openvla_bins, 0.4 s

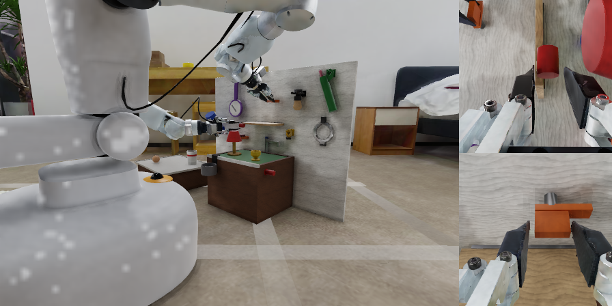R 177 -230 1093, 62 38 69, 70 13 -70, 33. L 45 -127 1153, 100 -5 3, 5 97 22, 24. Camera 448, 0 -98 -18

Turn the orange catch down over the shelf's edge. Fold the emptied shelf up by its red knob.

129 128 128 128 128 127 63 128 128 128 128 128 128 37
